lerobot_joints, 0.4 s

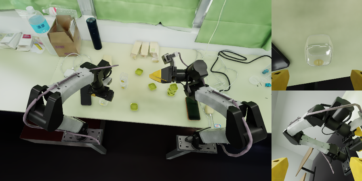R joints 23 79 39 52 -73 74, 226 -39 293, -11 99 7, 47 12 -88, 79. L joints -23 80 54 -65 1 -8, 202 225 80, -1 0 -100, -25 -97 0, 77. Camera -161 25 852, 48 1 -88, 7 -100 2
{"right_j1.pos": 23.0, "right_j2.pos": 78.5, "right_j3.pos": 39.2, "right_j4.pos": 52.2, "right_j5.pos": -72.8, "right_j6.pos": 73.8, "right_grip.pos": 84, "left_j1.pos": -22.7, "left_j2.pos": 80.3, "left_j3.pos": 54.4, "left_j4.pos": -64.9, "left_j5.pos": 0.6, "left_j6.pos": -8.0, "left_grip.pos": 82}

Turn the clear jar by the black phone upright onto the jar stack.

{"right_j1.pos": 23.0, "right_j2.pos": 78.5, "right_j3.pos": 39.2, "right_j4.pos": 52.2, "right_j5.pos": -72.8, "right_j6.pos": 73.8, "right_grip.pos": 84, "left_j1.pos": -22.5, "left_j2.pos": 81.5, "left_j3.pos": 53.2, "left_j4.pos": -63.0, "left_j5.pos": 0.7, "left_j6.pos": -8.5, "left_grip.pos": 81}
